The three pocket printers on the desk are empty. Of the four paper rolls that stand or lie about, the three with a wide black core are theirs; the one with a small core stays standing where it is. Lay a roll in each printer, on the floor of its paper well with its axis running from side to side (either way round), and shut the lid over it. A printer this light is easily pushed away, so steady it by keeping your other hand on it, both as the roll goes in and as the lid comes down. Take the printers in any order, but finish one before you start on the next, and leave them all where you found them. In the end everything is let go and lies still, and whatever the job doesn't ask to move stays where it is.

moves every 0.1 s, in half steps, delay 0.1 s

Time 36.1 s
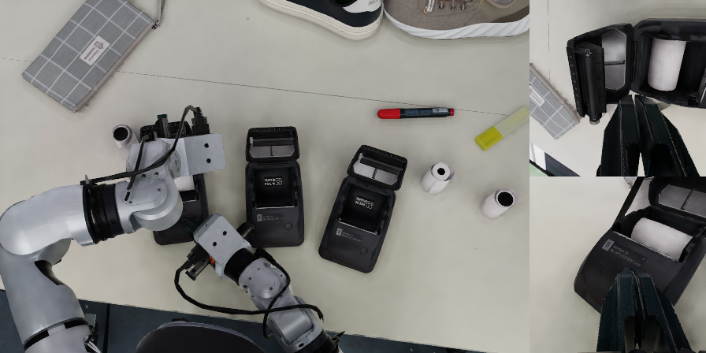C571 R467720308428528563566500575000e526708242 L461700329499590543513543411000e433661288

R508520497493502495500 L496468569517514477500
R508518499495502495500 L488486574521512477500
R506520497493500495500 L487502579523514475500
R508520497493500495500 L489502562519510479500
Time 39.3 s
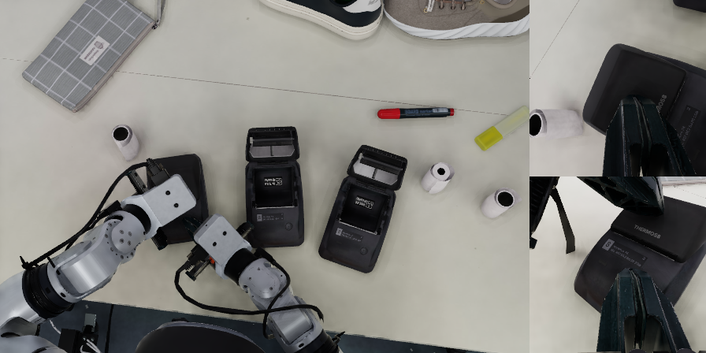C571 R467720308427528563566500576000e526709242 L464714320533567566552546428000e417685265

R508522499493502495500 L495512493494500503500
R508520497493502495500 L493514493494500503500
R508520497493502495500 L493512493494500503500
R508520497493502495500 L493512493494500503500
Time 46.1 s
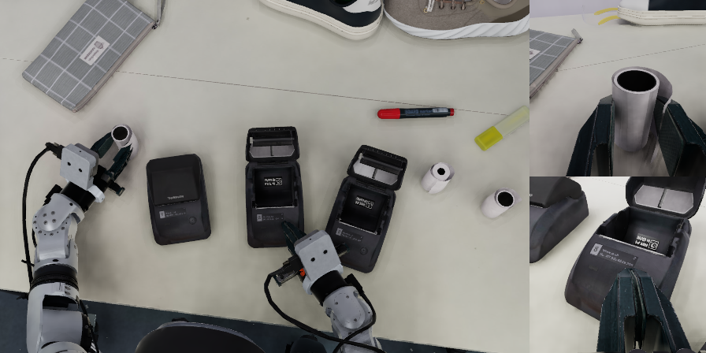C571 R506719307450527582585499552000e536706224 L442721344550511586587499450026e430698263

R503526493488502498500 L506504497498502500475
R503526493490502497500 L506504497
R503528493490502497500 L504504497
R503526493490502497500 L500504498
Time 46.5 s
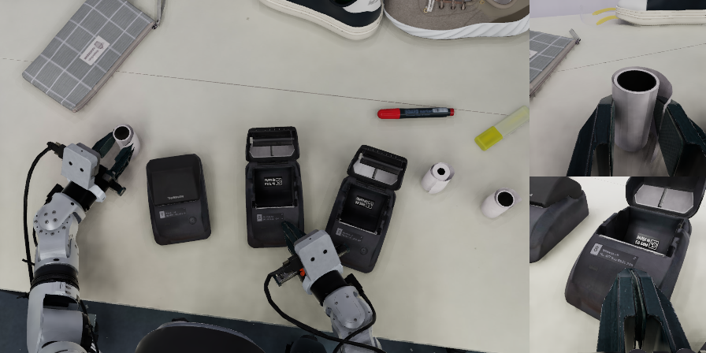C571 R506719307450527582585499552000e536706224 L443721344550511586586499449026e430698264

R503528493490502497500 L500504498
R503526493490502497500 L500504498
R503526493490502497500 L500504498
R503528493488502498500
R503526493488502498500
R503526493490502497500
R503526493490502497500
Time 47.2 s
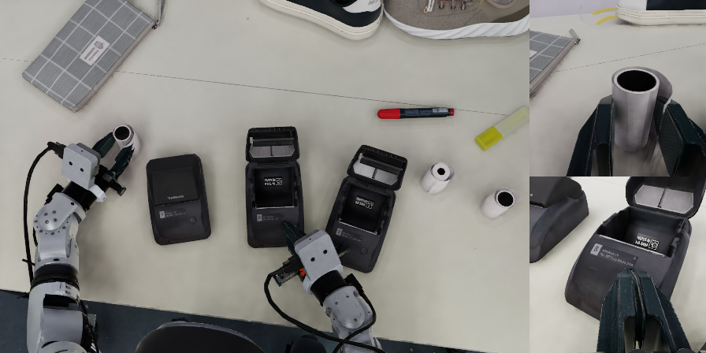C571 R506719307450527582585499552000e536706224 L443721344550511586586499449026e429698263

R503526493490502497500
R503528493488502498500
R503528493488502498500
R501524494490502497500 L499476496
R501522494490502497500 L499450494
R501518496490502497500 L518430501496508513490
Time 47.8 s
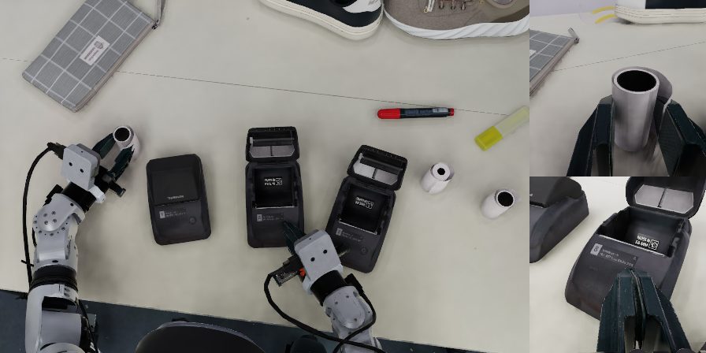C571 R506719307450527582585499552000e536706224 L443720342551517584586498448026e427697262

R501516496490502497500 L539412517497514525490
R501516496490502497500 L559412514496520531490
R501518496492500497500 L567424505493520533490
R501518496492500499500 L549444501497514521490
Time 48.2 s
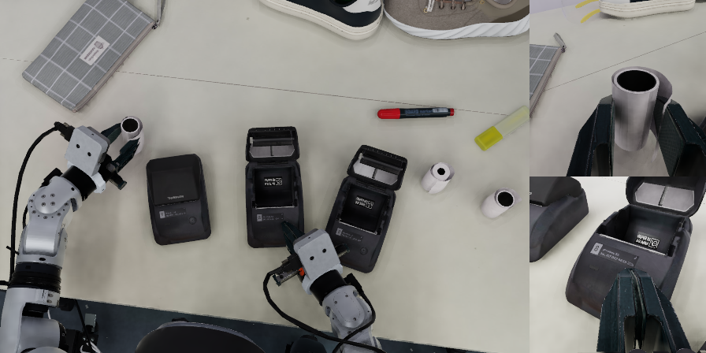C571 R506719307450529582585499552000e536706224 L450710343555530578579509440026e422693262

R501518496492500499500 L549450493497512521490
R504518497492502499500 L555448486495514523490
R504516497493502497500 L547448489499512520490
R502516498494502499500 L550456483497514523490
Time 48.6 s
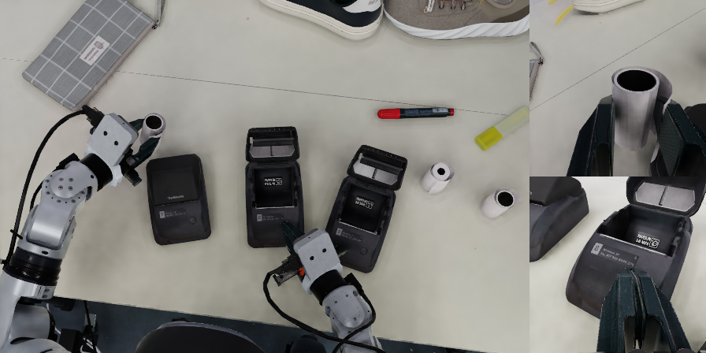C571 R506719307450529582585499552000e536706224 L459705340557543570572515432026e420689266

R502516498494502499500 L557462476497514525490
R502516498494502499500 L548460479499512522490
R501516496494500499500 L548472471497512523490
R501516496494502499500 L552472466496514527490
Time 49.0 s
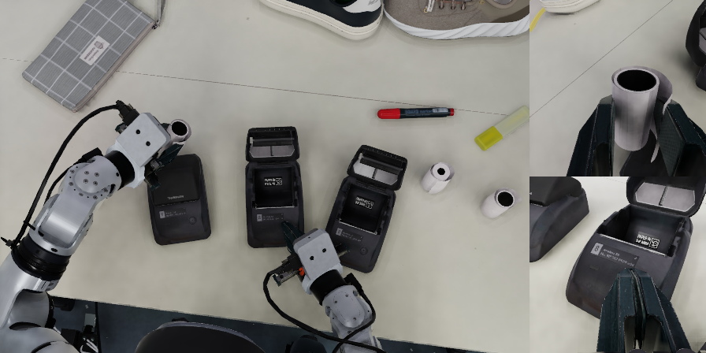C571 R506719307450529582585499552000e536706224 L468702335556554563564521426026e421684271

R501516496494502499500 L545474473499512522490
R502516498494502499500 L544486467495512525490
R502516498494502499500 L553492462494514527490
R504514497494502499500 L543486474497512521490
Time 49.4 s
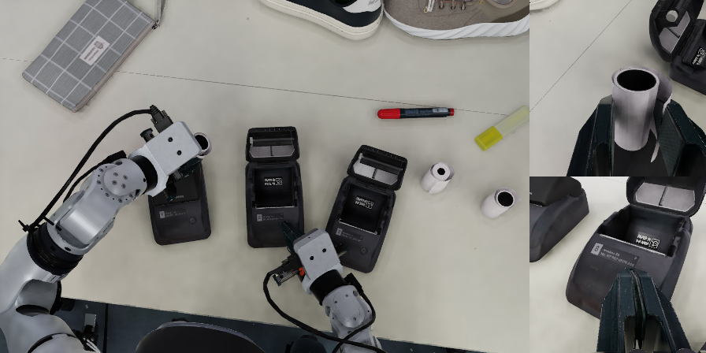C571 R506719307450529582585500552000e536706224 L478700327551568553551526418026e426681278

R502514498494502499500 L539502474495512523490
R501516496494500499500 L543510474496512527490
R501516496494500499500 L559514471495516533490
R501516496494502499500 L557522476493516537490
